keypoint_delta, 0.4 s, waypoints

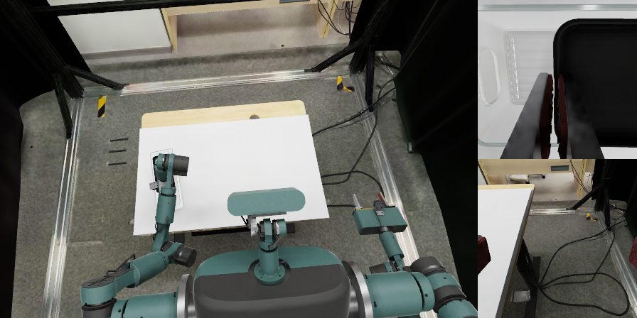R 451 1118 322, -8 39 92, 100 3 7, 86. L -319 1198 377, -17 98 -5, -22 1 98, 2. Camera 1288, -2 92 39, 100 2 0

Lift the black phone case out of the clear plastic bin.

L499484500501501496499501505
